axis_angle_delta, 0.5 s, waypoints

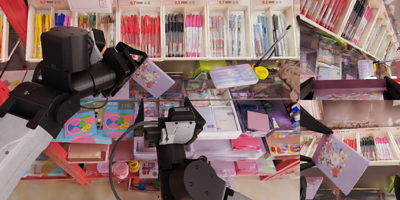R 256 -32 340, 98 7 16, 8 -100 -4, 97. L 356 39 359, 69 -61 -39, -1 -54 84, 73. Camera 5 8 712, 57 -2 -82, -2 -100 1

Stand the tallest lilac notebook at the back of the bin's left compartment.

right position: 1.7 1.0 3.5; rotation: 0.94 -0.22 0.28 24.3; gripper: 9.8
left position: 0.3 0.9 4.2; rotation: -0.88 -0.44 0.17 28.4; gripper: 6.7
